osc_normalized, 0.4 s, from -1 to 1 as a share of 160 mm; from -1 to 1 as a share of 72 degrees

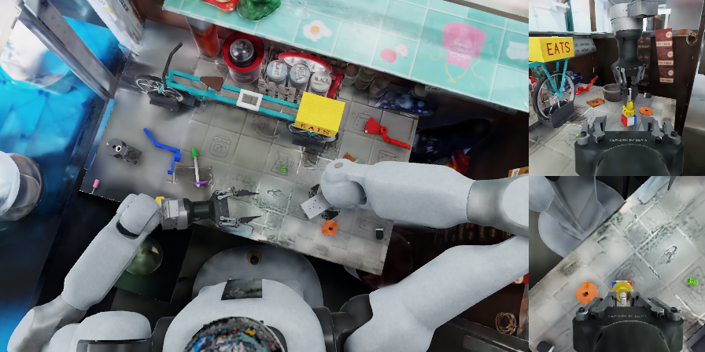R 260 -190 69, -5 9 -99, 89 46 0, 20. L 272 -32 124, 6 -96 -27, -100 -7 0, 58. Camera 160 -41 1182, 17 -1 -98, -6 -100 0

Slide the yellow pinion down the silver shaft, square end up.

[0.002, -0.001, 0.039, 0.000, 0.000, 0.000, 0.87, 0.000, 0.000, 0.000, 0.000, 0.000, 0.000, -0.14]
